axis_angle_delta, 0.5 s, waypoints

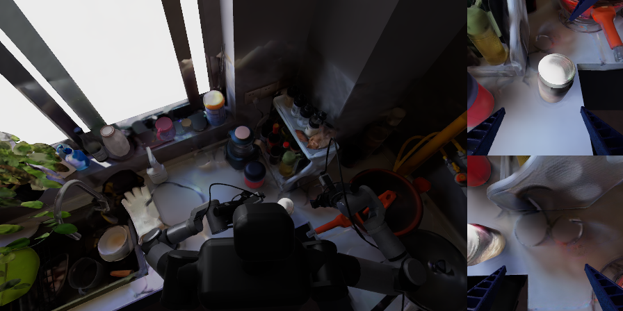R 318 -352 170, 45 16 -88, 34 -94 0, 103. L 287 -86 172, 30 -76 -57, -93 -36 0, 99. Camera -88 41 1352, 48 0 -88, -5 -100 -2

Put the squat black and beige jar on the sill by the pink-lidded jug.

right rotation: -0.65 -0.65 -0.39 0.1; gripper: 10.3
left position: -1.4 -3.3 -0.9; rotation: 0.33 0.04 -0.94 3.0; gripper: 10.1
